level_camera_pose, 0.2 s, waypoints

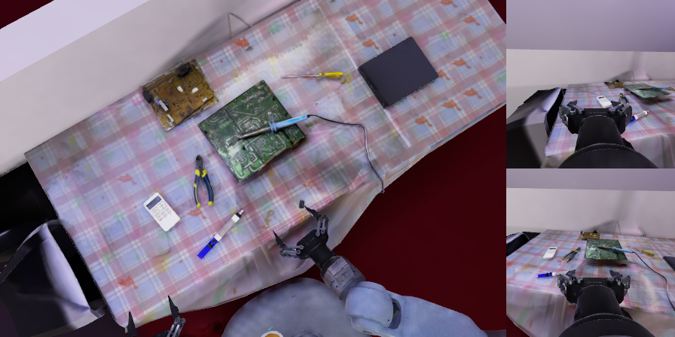R 102 933 -15, -50 60 62, 78 1 62, 103. L -258 928 -230, -36 28 89, 93 0 38, 103. Camera 1089, 1 99 13, 100 -1 0
R526733246450560562578501562103 L436732192464528589593500538103

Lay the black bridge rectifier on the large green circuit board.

R526735247449563559575499566063 L436734195463534587592499539086
